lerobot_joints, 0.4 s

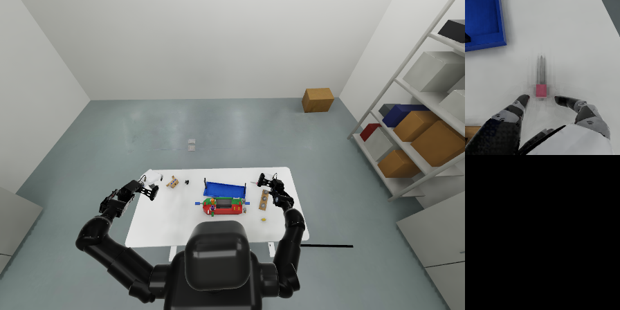R joints 65 -21 2 34 -59 8 -6, 599 -277 38, 18 52 -84, 95 -33 0, 29, tips 0 123 193, 0 172 211, -15 121 160, -37 126 155, -59 132 151. L joints -99 58 37 -68 82 5 -18, 512 374 185, 19 -9 -98, 89 -41 21, 30, tips 6 104 200, 7 168 213, 18 115 159, 40 119 155, 62 123 151. Camera -51 -45 1141, 63 -3 -77, -3 -100 2
{"right_j1.pos": 65.1, "right_j2.pos": -20.5, "right_j3.pos": 1.7, "right_j4.pos": 34.0, "right_j5.pos": -59.1, "right_j6.pos": 7.9, "right_j7.pos": -5.6, "right_grip.pos": 30, "right_thumb_x.pos": -0.5, "right_thumb_y.pos": 123.5, "right_thumb_z.pos": 193.4, "right_index_x.pos": 0.2, "right_index_y.pos": 172.1, "right_index_z.pos": 211.0, "right_middle_x.pos": -15.5, "right_middle_y.pos": 120.6, "right_middle_z.pos": 159.5, "right_ring_x.pos": -37.0, "right_ring_y.pos": 126.3, "right_ring_z.pos": 154.5, "right_little_x.pos": -58.5, "right_little_y.pos": 132.4, "right_little_z.pos": 150.6, "left_j1.pos": -99.2, "left_j2.pos": 58.2, "left_j3.pos": 37.5, "left_j4.pos": -67.8, "left_j5.pos": 81.8, "left_j6.pos": 5.3, "left_j7.pos": -18.2, "left_grip.pos": 30, "left_thumb_x.pos": 5.7, "left_thumb_y.pos": 103.8, "left_thumb_z.pos": 200.0, "left_index_x.pos": 7.0, "left_index_y.pos": 167.9, "left_index_z.pos": 212.8, "left_middle_x.pos": 18.3, "left_middle_y.pos": 114.7, "left_middle_z.pos": 159.2, "left_ring_x.pos": 40.5, "left_ring_y.pos": 119.3, "left_ring_z.pos": 155.1, "left_little_x.pos": 62.3, "left_little_y.pos": 123.2, "left_little_z.pos": 151.1}

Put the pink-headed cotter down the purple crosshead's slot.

{"right_j1.pos": 62.9, "right_j2.pos": -14.3, "right_j3.pos": 1.2, "right_j4.pos": 24.9, "right_j5.pos": -59.8, "right_j6.pos": 7.3, "right_j7.pos": -1.7, "right_grip.pos": 36, "right_thumb_x.pos": -0.5, "right_thumb_y.pos": 124.2, "right_thumb_z.pos": 193.1, "right_index_x.pos": 0.2, "right_index_y.pos": 172.0, "right_index_z.pos": 211.0, "right_middle_x.pos": -15.5, "right_middle_y.pos": 120.6, "right_middle_z.pos": 159.5, "right_ring_x.pos": -37.0, "right_ring_y.pos": 126.3, "right_ring_z.pos": 154.5, "right_little_x.pos": -58.5, "right_little_y.pos": 132.4, "right_little_z.pos": 150.6, "left_j1.pos": -99.2, "left_j2.pos": 58.2, "left_j3.pos": 37.5, "left_j4.pos": -67.8, "left_j5.pos": 81.8, "left_j6.pos": 5.3, "left_j7.pos": -18.2, "left_grip.pos": 35, "left_thumb_x.pos": 5.7, "left_thumb_y.pos": 104.3, "left_thumb_z.pos": 200.0, "left_index_x.pos": 7.0, "left_index_y.pos": 167.4, "left_index_z.pos": 212.8, "left_middle_x.pos": 18.3, "left_middle_y.pos": 114.7, "left_middle_z.pos": 159.2, "left_ring_x.pos": 40.5, "left_ring_y.pos": 119.3, "left_ring_z.pos": 155.1, "left_little_x.pos": 62.3, "left_little_y.pos": 123.2, "left_little_z.pos": 151.1}
